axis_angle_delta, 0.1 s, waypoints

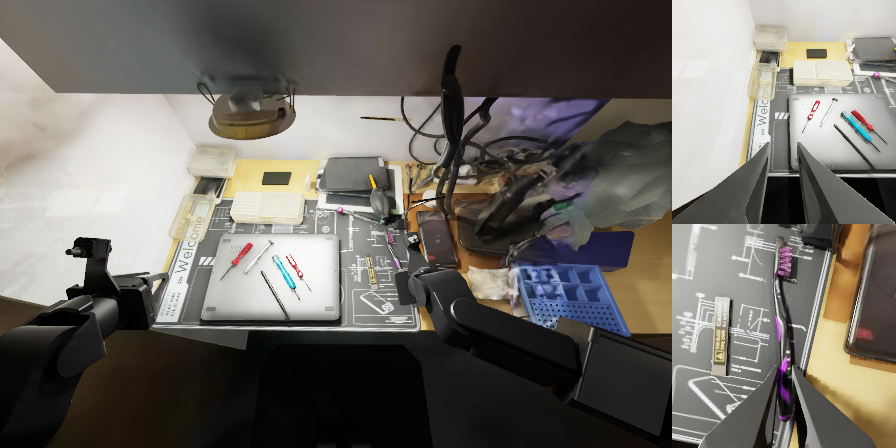R 399 -141 15, 37 7 -93, 20 -98 1, 15. L 353 336 172, 72 -1 -70, -1 -100 0, 30. Base. Camera 219 26 594, 50 0 -87, 0 -100 1

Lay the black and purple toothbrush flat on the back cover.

right position: 0.2 0.0 0.2; rotation: -0.99 -0.05 -0.13 0.5; gripper: 0.0
left position: -0.1 0.0 0.0; rotation: 0.71 0.09 -0.70 0.9; gripper: 3.0
base: 0.0 0.0 0.0
